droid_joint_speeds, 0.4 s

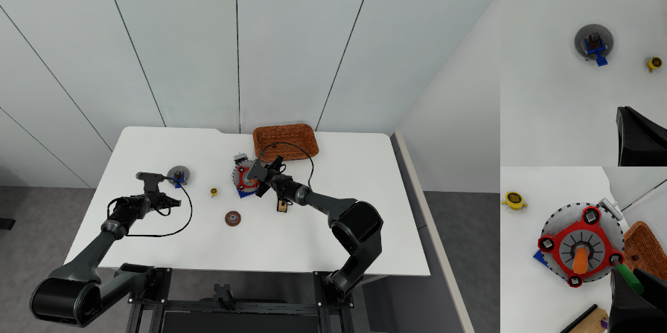R joints 38 101 -57 -77 15 40, 385 -67 162, 65 28 -71, 73 -47 49, 18. L joints -5 64 -30 0 27 -2, 260 287 173, 50 -4 -86, -8 -100 -1, 0. Camera -117 -13 1014, 52 -1 -85, 2 -100 2

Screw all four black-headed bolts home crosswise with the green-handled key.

[-0.04, 0.02, -0.04, 0.36, -0.01, 0.69, 1.00, 0.00, 0.00, 0.00, 0.00, 0.00, 0.00, 1.00]
